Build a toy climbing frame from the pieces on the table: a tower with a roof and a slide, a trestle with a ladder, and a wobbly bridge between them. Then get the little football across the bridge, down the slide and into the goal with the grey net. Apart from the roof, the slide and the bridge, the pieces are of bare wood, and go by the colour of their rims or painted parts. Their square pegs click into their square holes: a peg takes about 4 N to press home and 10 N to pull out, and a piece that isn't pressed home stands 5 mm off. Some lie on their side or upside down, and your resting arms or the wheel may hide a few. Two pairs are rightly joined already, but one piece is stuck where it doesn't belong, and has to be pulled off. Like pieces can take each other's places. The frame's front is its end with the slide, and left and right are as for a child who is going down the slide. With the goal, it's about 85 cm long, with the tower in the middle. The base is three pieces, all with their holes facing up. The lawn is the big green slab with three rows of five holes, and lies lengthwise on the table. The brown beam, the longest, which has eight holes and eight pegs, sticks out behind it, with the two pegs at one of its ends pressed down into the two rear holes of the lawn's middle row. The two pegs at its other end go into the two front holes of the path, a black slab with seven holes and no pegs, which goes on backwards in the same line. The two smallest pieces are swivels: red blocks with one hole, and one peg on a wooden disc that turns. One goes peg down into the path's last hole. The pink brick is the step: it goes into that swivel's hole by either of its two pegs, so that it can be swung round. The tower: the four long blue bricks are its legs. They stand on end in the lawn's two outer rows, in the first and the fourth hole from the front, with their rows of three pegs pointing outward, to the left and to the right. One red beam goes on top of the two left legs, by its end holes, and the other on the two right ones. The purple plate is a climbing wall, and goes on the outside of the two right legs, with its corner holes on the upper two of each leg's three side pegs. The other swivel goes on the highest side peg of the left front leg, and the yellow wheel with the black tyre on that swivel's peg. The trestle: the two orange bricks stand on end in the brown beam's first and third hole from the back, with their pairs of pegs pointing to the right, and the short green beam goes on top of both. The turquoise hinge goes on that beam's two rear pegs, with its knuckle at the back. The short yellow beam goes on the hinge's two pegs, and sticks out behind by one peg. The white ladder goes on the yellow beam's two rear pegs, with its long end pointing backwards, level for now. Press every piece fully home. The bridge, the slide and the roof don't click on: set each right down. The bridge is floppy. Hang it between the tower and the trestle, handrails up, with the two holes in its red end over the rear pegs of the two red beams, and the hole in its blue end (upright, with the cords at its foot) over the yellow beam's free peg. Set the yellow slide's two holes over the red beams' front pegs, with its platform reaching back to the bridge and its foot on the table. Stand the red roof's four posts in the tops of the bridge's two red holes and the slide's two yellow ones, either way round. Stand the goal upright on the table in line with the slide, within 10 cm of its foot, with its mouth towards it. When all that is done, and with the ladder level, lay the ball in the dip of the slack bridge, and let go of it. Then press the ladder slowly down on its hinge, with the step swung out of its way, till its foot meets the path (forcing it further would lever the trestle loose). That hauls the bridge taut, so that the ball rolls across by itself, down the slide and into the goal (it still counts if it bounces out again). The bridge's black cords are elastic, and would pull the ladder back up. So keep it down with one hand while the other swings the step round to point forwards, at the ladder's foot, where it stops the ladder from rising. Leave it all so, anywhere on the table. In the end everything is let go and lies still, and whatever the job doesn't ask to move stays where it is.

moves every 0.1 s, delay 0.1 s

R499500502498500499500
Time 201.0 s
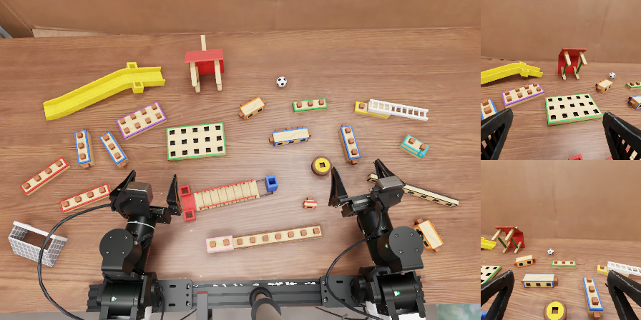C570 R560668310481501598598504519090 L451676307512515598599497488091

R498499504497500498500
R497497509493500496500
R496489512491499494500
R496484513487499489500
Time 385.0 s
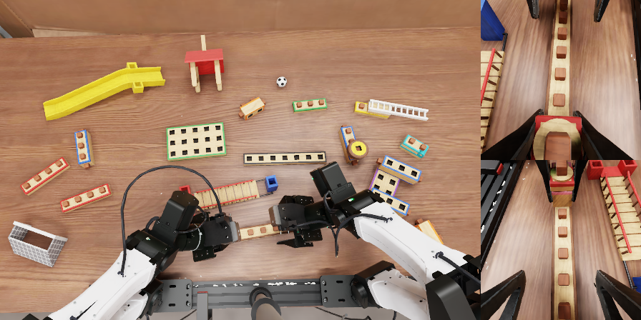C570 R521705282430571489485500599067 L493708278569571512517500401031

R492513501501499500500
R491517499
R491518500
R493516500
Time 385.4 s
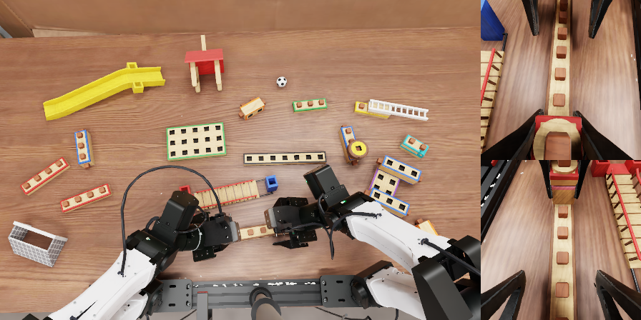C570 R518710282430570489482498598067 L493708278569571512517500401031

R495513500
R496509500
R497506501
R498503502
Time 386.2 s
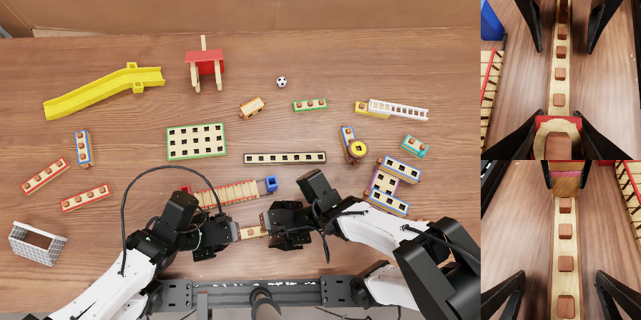C570 R516715281430571488483500599067 L493708278569571512517500401031

R499499503
R499499502500500501460
R499499501500500501460
R499499501500500501460
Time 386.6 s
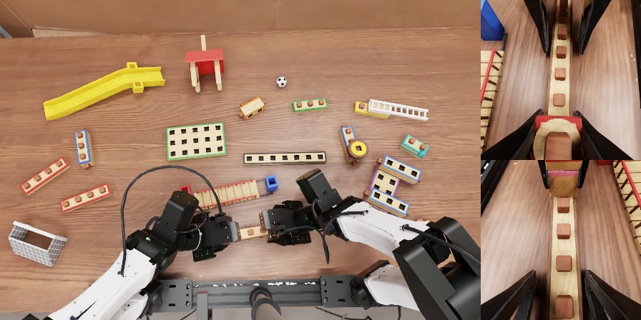C570 R516715281430571489484500599039 L493708278569571512517500401031

R499499500500500501469
R499499500500500501469
R499499500500500501469
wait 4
R503504501500501498490 L500494501501501497490
R507508502501502495490 L500488501502502494490
R513514500501503491490 L505484501504504494490
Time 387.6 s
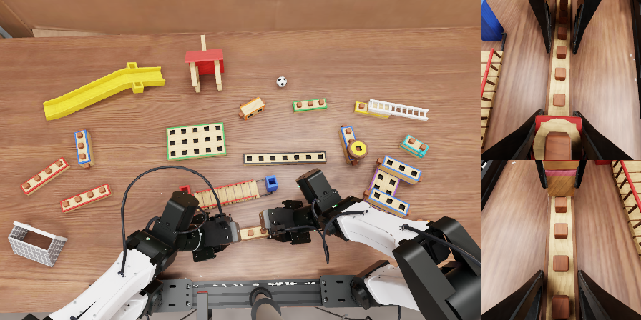C570 R516715282430571490484499599031 L493708278570571512517500401031

R520521497501504486490 L510481500505505494490
R528528495500505482490 L514479502505506494490
R535535493500506477490 L517475505506506494490
R542540491500506473490 L519469508505506492490
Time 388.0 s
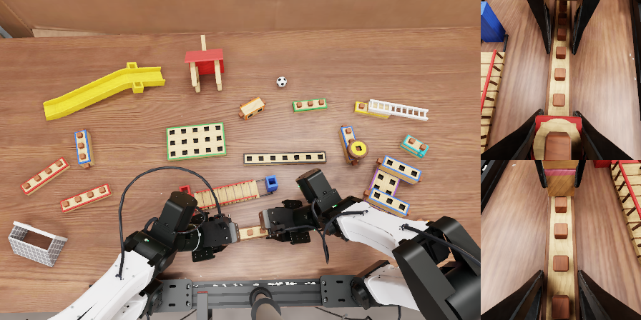C570 R516715281430571489484499599031 L493708278569572512516502401031

R549545489500507470490 L522463512504506489490
R547544491500507470490 L521462513502506487490
R547543491500507471490 L521462513502506485490
R546543491500507471490 L520461511504507483490
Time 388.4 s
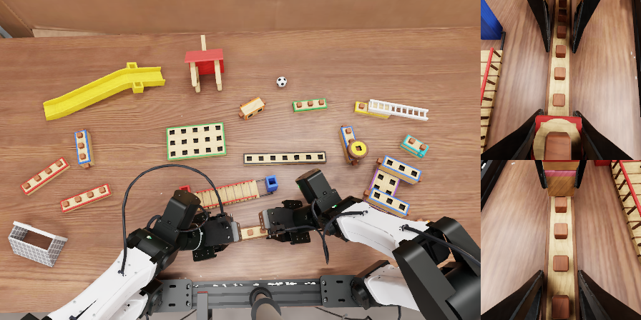C570 R516715282430571490485499599031 L493708278568573510516499401031

R546543490500506471490 L519460510506507482490
R546543490500506471490 L519460508508508482490
R546543490500506471490 L520461506510508482490
R546543490500506471490 L521463506509508485490
